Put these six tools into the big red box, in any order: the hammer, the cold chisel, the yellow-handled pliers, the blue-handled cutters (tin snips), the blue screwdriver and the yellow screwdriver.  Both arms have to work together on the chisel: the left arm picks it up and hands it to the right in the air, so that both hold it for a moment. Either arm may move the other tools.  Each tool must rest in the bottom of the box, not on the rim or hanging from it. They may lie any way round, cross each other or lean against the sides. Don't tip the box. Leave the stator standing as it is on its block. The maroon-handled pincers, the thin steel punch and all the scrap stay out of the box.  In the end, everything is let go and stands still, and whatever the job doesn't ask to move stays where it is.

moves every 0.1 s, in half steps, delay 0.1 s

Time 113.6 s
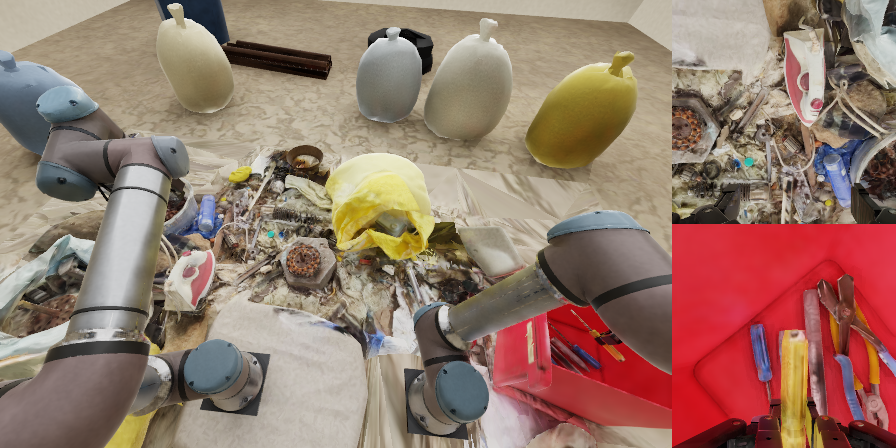C551 R710723310492600498411491456022 L386639389505597525402500518088

R494630501
R496604500
R496584500
R496564500
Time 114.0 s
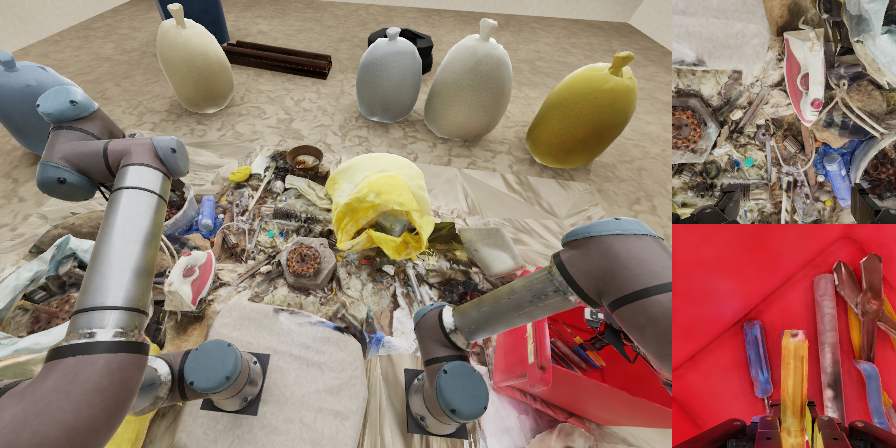C551 R710739310491600497411491456022 L386639389505597525402500518088

R496548502
R496532502500500500514
R496522502500500500513
R496514502500500500513
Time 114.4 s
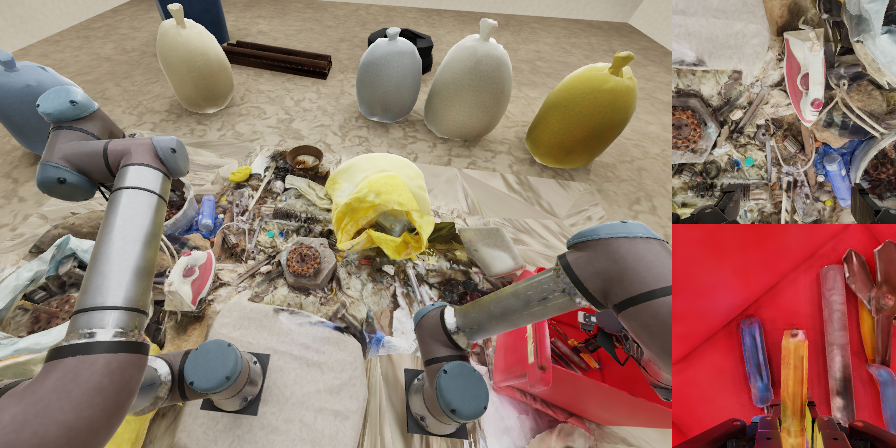C551 R710745310491600497411491456021 L386639389505597525402500518088

R496508502500500500513
R496506500500500500513
R496504500
R496504500
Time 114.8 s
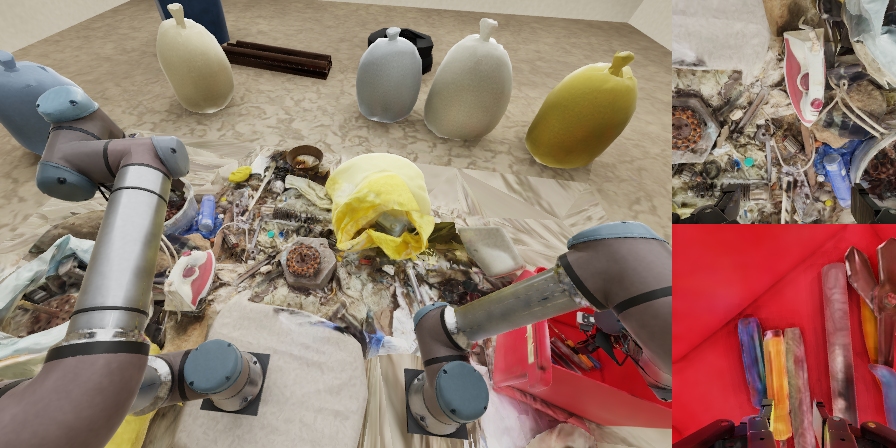C551 R710746310492600497411491456035 L386639389505597525402500518088

R496504500
R498504500
R498504502
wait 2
R498490500
R498478500
R498444500
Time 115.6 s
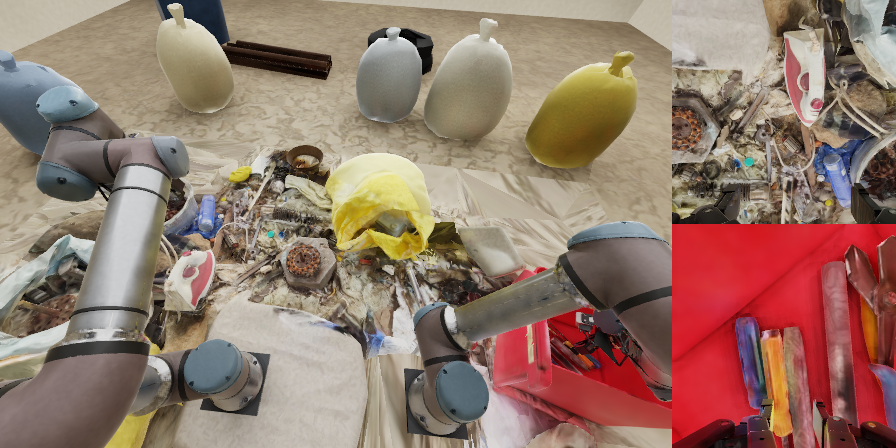C551 R709746310491600497411491456035 L386639389505597525402500518088

R500410500
R502364502
R500328502
R493298507
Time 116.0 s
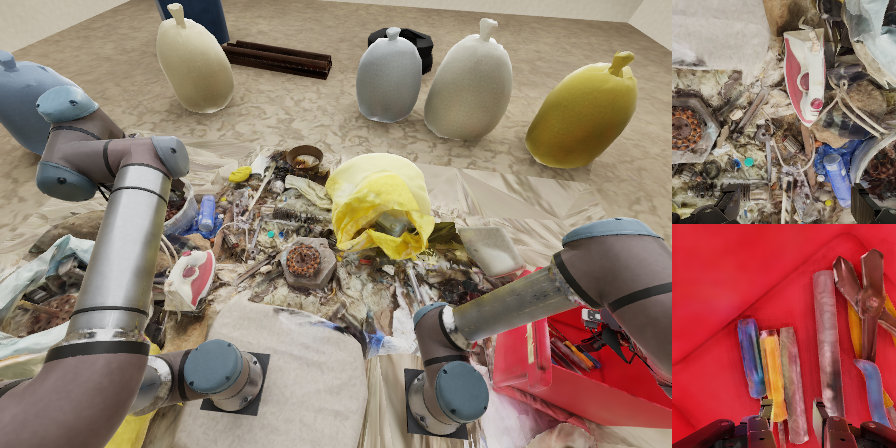C551 R709737310491600497411491456035 L386639389505597525402500518088

R485280510502500496500
R472270515501500494500
R462264520503500492500
R454266525503500490500
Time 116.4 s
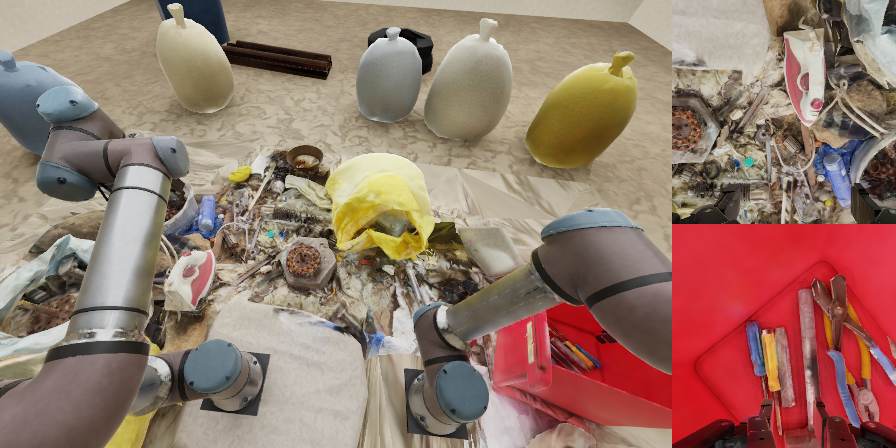C551 R708712311492600498411492456035 L386639389505597525402500518088

R449268528503500490500
R451284526503500490540
R453300525503500492540
R460328521503500492540
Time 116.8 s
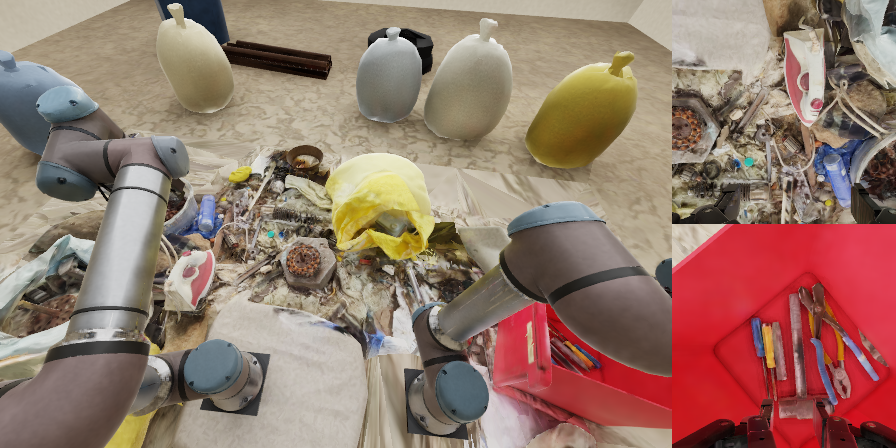C551 R702685314496600499411496456035 L386639389505597525402500518088

R466354518503500494540
R473388513501500494540
R479416510502500496531
R487444508502500498516
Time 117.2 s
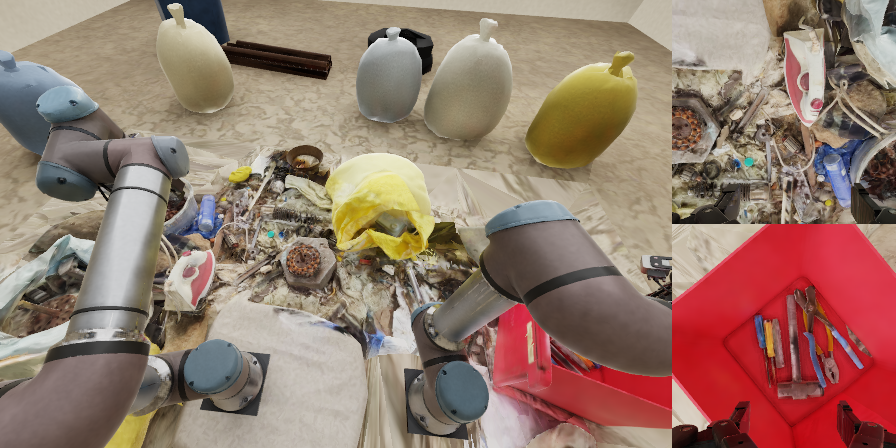C551 R698667316499600500410499456073 L386639389505597525402500518088

R492466505500500498513
R496480502500500498510
R498488502
R498492500
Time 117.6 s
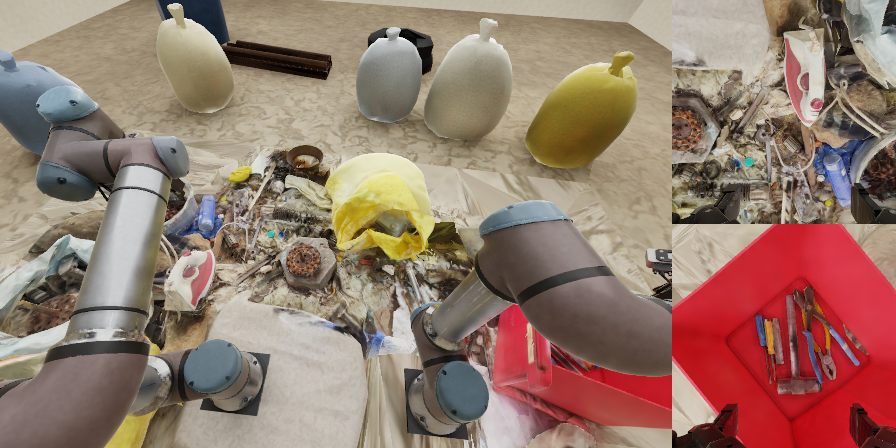C551 R697662317500600500410500456088 L386639389505597525402500518088

R500494500
R500494500
R500496500
R500496500
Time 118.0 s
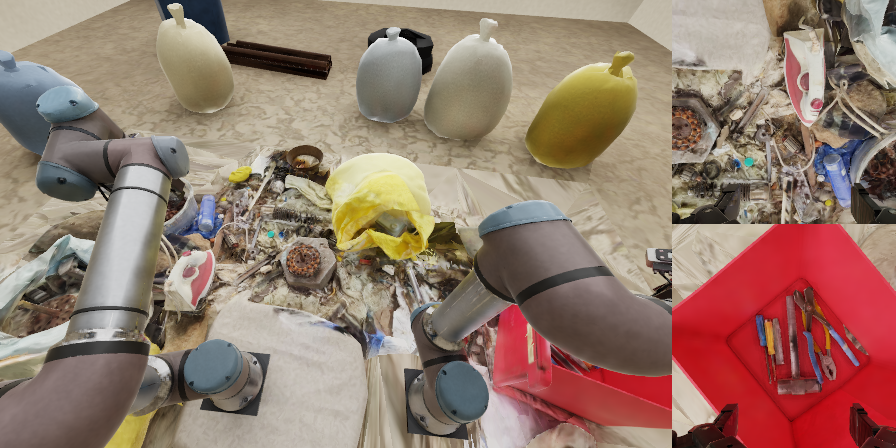C551 R697662317500600500410500456088 L386639389505597525402500518088

R500496500
R500496500
R500496502
hold
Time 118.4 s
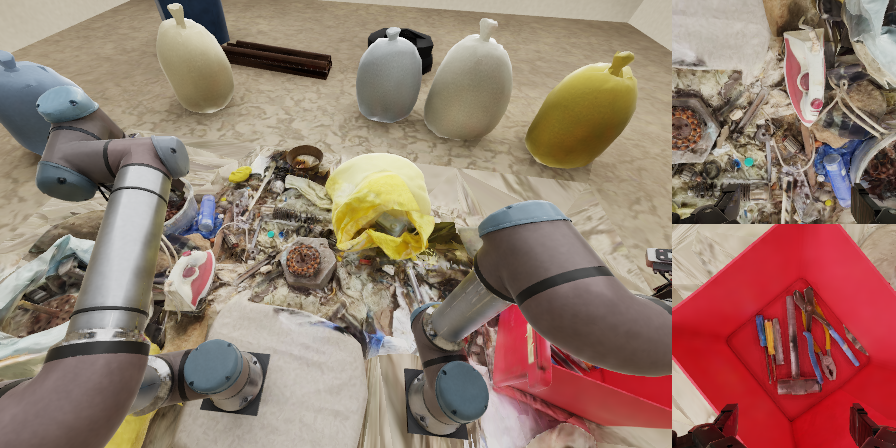C551 R697662317500600500410500456088 L386639389505597525402500518088

hold
hold
hold
hold
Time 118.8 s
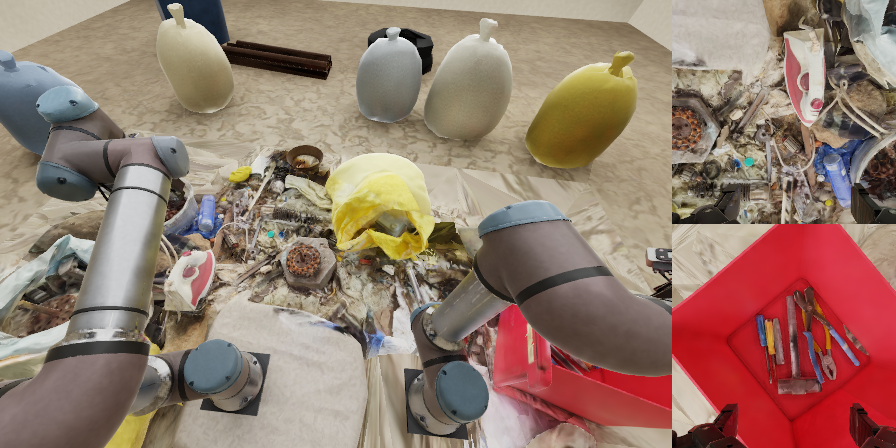C551 R697662317500600500410500456088 L386639389505597525402500518088

done
